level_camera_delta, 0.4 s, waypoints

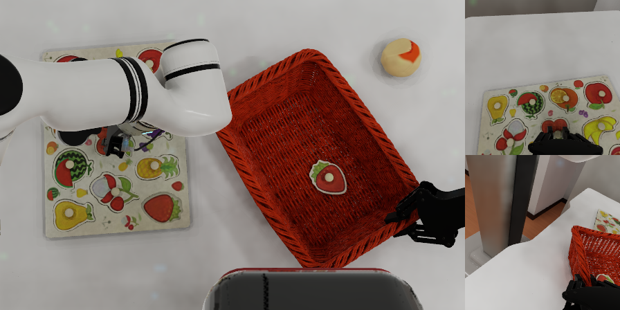R 214 771 34, -72 67 -19, -50 -31 81, 14. L -197 820 171, -42 91 0, 9 5 99, 20. Camera 851, -2 99 17, 100 2 0

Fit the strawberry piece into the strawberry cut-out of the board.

R500500500501501500496 L520440500499504491499
